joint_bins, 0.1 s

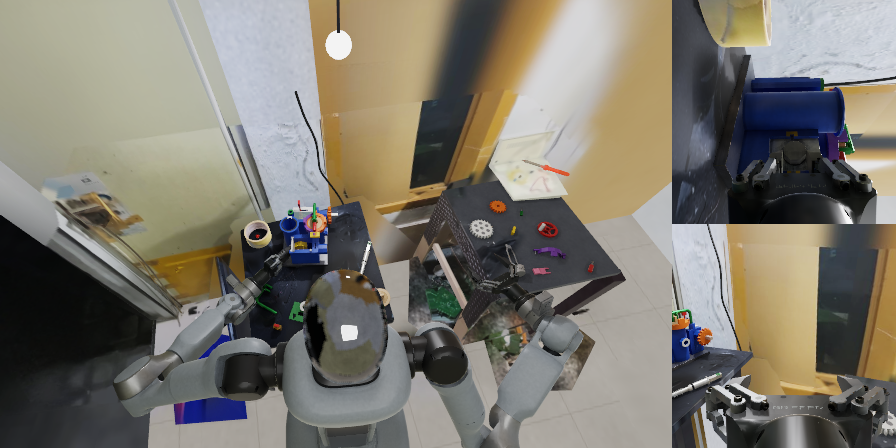R joints -103 67 100 116 31 -26 -72, 305 -469 218, 90 35 -24, 37 -93 4, 102. L joints 74 -25 5 -101 -135 12 31, 479 161 79, 72 -70 0, -1 -1 100, 29. Camera -173 16 1247, 54 -3 -84, -8 -100 -2

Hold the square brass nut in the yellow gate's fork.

128 128 128 128 128 128 128 255 128 128 128 128 128 128 128 91
